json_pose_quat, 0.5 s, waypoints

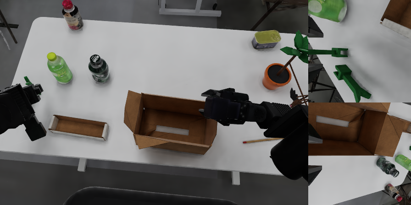R 444 -102 221, 36 57 -74, 90 0 44, 37. L 459 485 92, 55 33 -77, -53 85 -1, 45. Camera 140 4 896, 39 6 -92, 15 -99 0
{"right": {"position": [0.444, -0.102, 0.221], "rotation": [0.055, -0.608, -0.706, -0.359], "gripper": 0.037}, "left": {"position": [0.459, 0.485, 0.092], "rotation": [0.328, -0.260, 0.904, 0.090], "gripper": 0.045}}

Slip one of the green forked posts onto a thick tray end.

{"right": {"position": [0.444, -0.101, 0.220], "rotation": [0.057, -0.608, -0.705, -0.360], "gripper": 0.036}, "left": {"position": [0.465, 0.488, 0.090], "rotation": [0.330, -0.260, 0.902, 0.096]}}
